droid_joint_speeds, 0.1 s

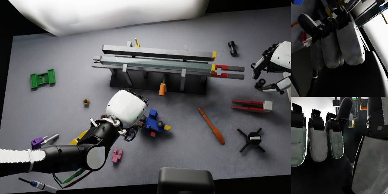R joints -67 -61 104 -31 71 8, 430 -237 88, -56 73 -38, -77 -64 -10, 32, tips 48 102 69, 50 46 74, 23 76 8, 36 74 -7, 49 74 -22. L joints 50 -41 22 132 46 -73, 282 135 106, -12 -51 -85, 94 -33 7, 22, tips 27 -103 63, 26 -55 66, 13 -81 3, 28 -79 -10, 44 -78 -23. Camera 142 22 852, 28 12 -95, 7 -99 -11

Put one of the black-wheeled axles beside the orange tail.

[0.05, -0.09, 0.23, -0.15, -0.13, 0.35, 0.59, 0.000, 0.000, 0.000, 0.000, 0.000, 0.000, 0.000, 0.000, 0.000, 0.000, 0.000, 0.000, 0.000, 0.000, 0.000, 0.00, 0.00, 0.00, 0.00, 0.00, 0.00, 0.71, 0.000, 0.000, 0.000, 0.000, 0.000, 0.000, 0.000, 0.000, 0.000, 0.000, 0.000, 0.000, 0.000, 0.000, 0.000]
